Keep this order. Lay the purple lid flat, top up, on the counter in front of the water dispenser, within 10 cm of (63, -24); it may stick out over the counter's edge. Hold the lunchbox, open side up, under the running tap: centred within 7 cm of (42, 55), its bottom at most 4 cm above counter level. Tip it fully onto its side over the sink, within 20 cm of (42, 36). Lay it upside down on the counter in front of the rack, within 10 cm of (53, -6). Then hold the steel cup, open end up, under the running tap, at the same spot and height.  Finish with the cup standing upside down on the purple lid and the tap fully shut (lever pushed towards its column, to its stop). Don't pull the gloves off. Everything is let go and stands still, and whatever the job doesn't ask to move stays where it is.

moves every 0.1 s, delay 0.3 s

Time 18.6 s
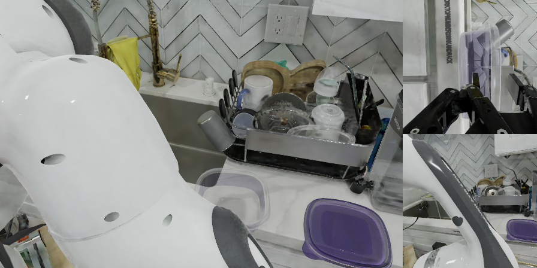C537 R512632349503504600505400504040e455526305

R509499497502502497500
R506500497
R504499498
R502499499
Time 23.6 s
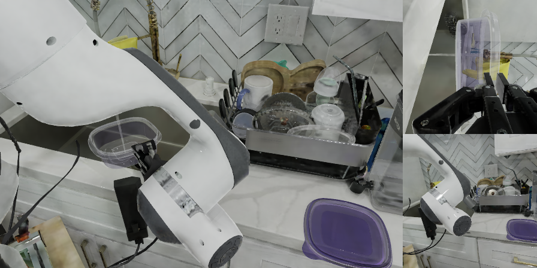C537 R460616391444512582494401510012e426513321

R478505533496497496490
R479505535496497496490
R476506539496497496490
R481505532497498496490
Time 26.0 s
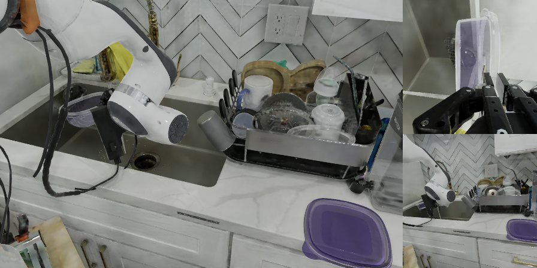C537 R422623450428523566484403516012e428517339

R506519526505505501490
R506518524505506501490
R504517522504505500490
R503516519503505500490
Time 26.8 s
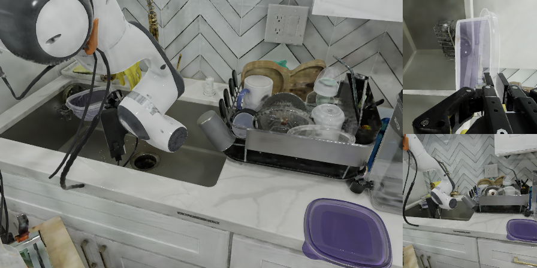C537 R423628462430512570493401510012e441525348

R501512512502504498490
R500511509501504497490
R500510507500503497490
R500508506500503497490
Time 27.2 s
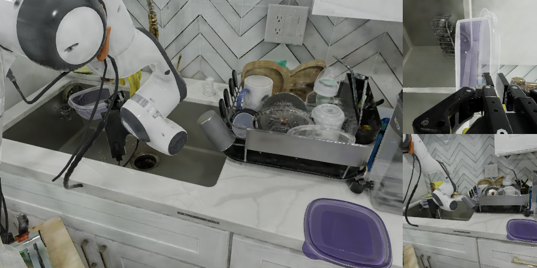C537 R423629464431509571495400508012e444527350

R500508505500503496490
R500508505500503496490
R499507504500502497490
R499505502
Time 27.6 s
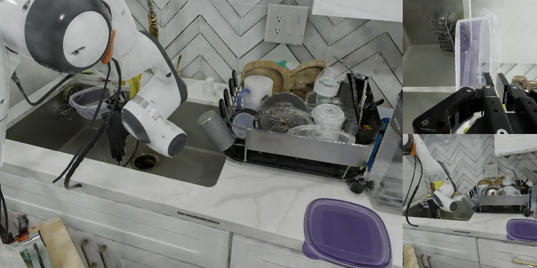C537 R423630465431508572496400508012e445528351

R500503500
R501502499
R502501499
hold
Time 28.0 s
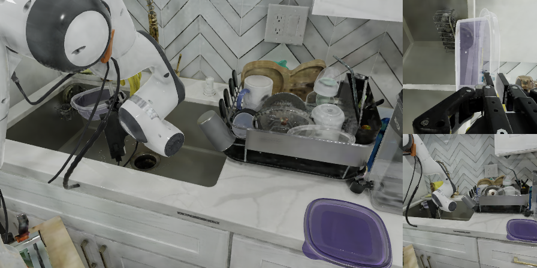C537 R423632467433510573493401508012e445528352

hold
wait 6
R497488482493498501490
R495477465485496501490
R495470453479495504490
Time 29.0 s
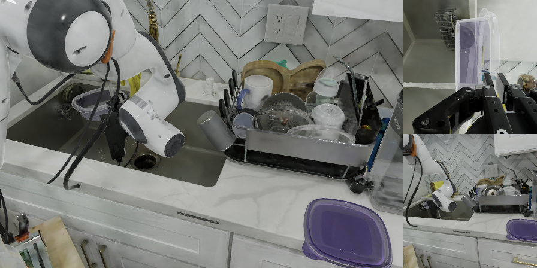C537 R423632467433510574493401508012e444528352

R496464446476495505490
R499467450477497509490
R500473455478500513490
R503481463479503517490
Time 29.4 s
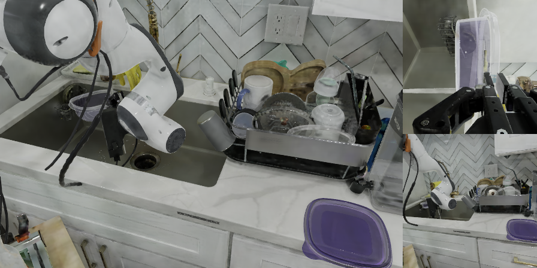C537 R424629462431516571496402518012e440524348

R505488469481504520490
R507490473482505521490
R508491476482505522490
R509490477482505522490
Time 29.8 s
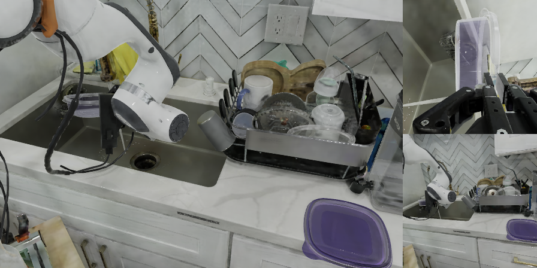C537 R426621452430521569510408538012e430518340

R508489478482505522490
R508489478482505522490
R508488478482506522490
R508488478482506523490
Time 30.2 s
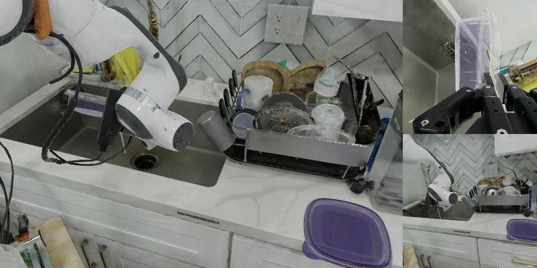C537 R429620449432517571529418549012e430517338

R507488478482506523490
R507487479483506523490
R508487480483506523490
R508487480483507523490
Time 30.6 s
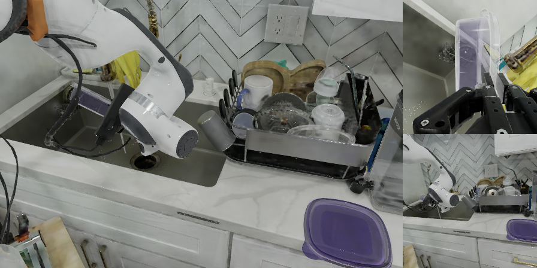C537 R433619445434515573549434557012e429517337

R508487480483507523490
R508487481483507523490
R508486481483508523490
R508486482483508524490
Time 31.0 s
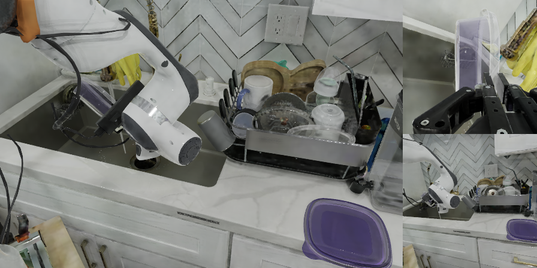C537 R437617442436513576565456562012e428516335

R508485482483508524490
R509485482483508524490
R509485483483509524490
R505487486488506518490
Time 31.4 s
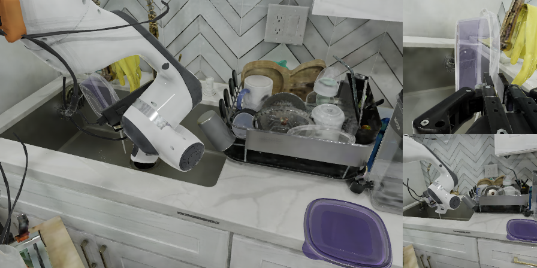C537 R441615438439512579576480562012e426515333

R500489489493504512490
R497491492496502507490
R496493494497501505490
R496493495498501504490
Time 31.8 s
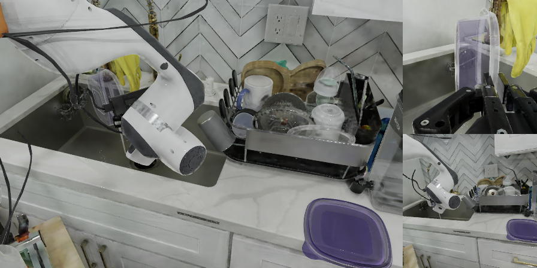C537 R445613435443513581582503557012e423514331

R496493495498501504490
R502492481496503508490
R507493468494506512490
R511494462494507513490
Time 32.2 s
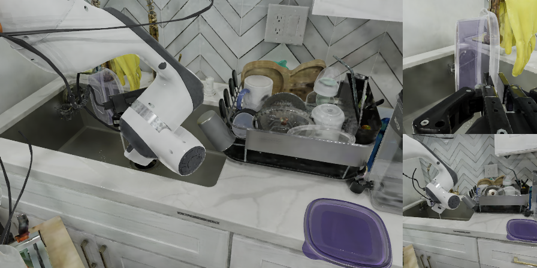C537 R445613435443513581582507557012e422514330

R512496455493507515490
R511497452492506516490
R509498456492504515490
R509498455491504515490
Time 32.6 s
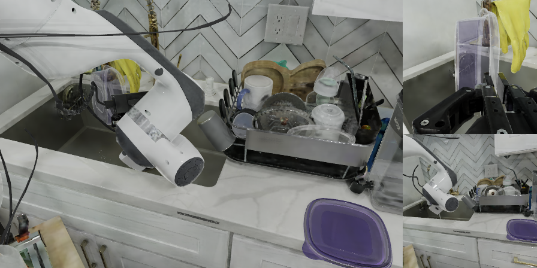C537 R448610428447510585584519550012e418513327

R510498454491505515490
R509498457491504514490
R510498455491505515490
R511498454491505516490
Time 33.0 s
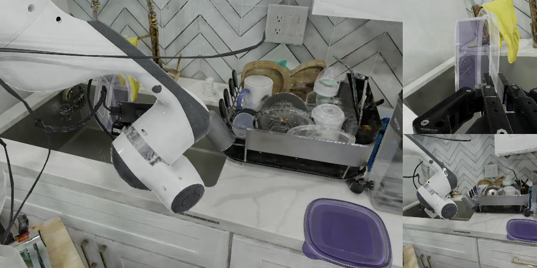C537 R452609415453508588583536542012e415512324

R511499457492505515490
R515500457493505515490
R518502457493505516490
R519503460494505516490
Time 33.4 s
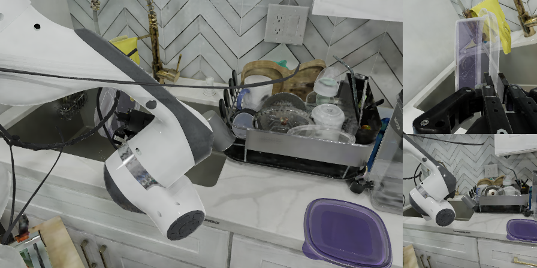C537 R458608402459507591578554531012e411512320

R523505460494505516490
R526507461495506517490
R528508462496505517490
R532509461496505517490
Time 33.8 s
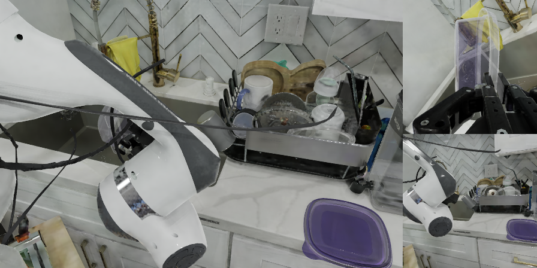C537 R463607392465507593572565523012e411512319

R535511460496505518490
R535512461496504517490
R535512460496504518490
R535513459496504518490
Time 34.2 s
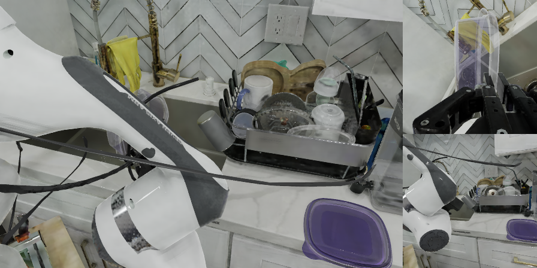C537 R470607382473505596563577514012e413512317

R534513460496504517490
R536515461496504517490
R538516462496504517490
R537517465497504517490
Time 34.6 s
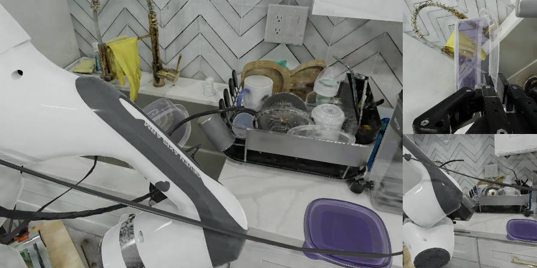C537 R480608372481504598550587506012e420513315

R540521469497504516490
R543524473498505515490
R546525476498505515490
R550527480499507514490
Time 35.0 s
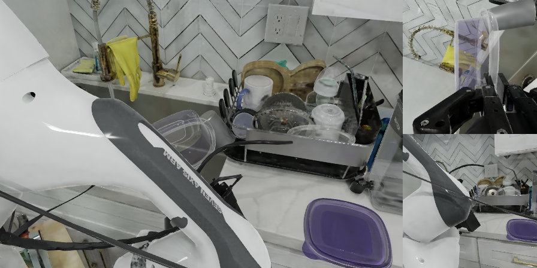C537 R491610362489504599535594500012e427514313

R553529483499507514490
R555531484498508513490
R543529487498505510490
R543532487497505509490
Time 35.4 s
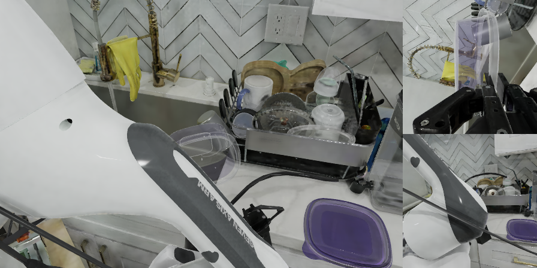C537 R502613356496504600522598496012e435516311

R545534488497506510490
R547535487497507510490
R543541489497506509490
R536545491497504508490
